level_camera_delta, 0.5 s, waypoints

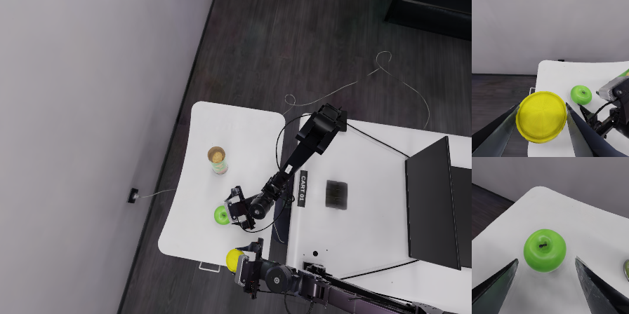R -26 913 22, -74 63 -24, -31 -2 95, 87. L -1 779 -136, -83 53 15, 18 0 98, 70. Camera 978, -1 96 27, 100 1 0

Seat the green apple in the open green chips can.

R465532485499499499501 L500500500500500500489
